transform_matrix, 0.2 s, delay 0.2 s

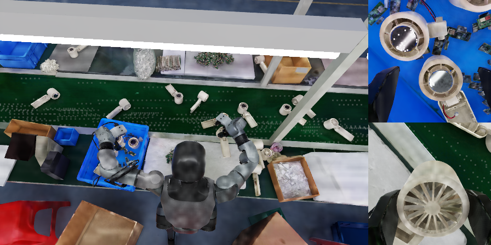R 353 -160 97, 20 29 -94, 77 -64 -4, 56. L 227 399 99, 15 -4 -99, -71 -70 -8, 73. Camera -189 15 1108, 50 3 -87, 10 -100 2
right matrix: 0.610 0.767 0.199 0.353 0.711 -0.641 0.290 -0.160 0.350 -0.035 -0.936 0.097; gripper: 0.056
left matrix: 0.693 -0.705 0.152 0.227 -0.709 -0.704 -0.037 0.399 0.133 -0.082 -0.988 0.099; gripper: 0.073

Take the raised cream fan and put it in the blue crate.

right matrix: 0.729 0.479 0.490 0.440 0.392 -0.878 0.275 -0.091 0.562 -0.009 -0.827 0.139; gripper: 0.015
left matrix: 0.648 -0.673 0.355 0.281 -0.676 -0.724 -0.138 0.320 0.350 -0.151 -0.925 0.149; gripper: 0.075
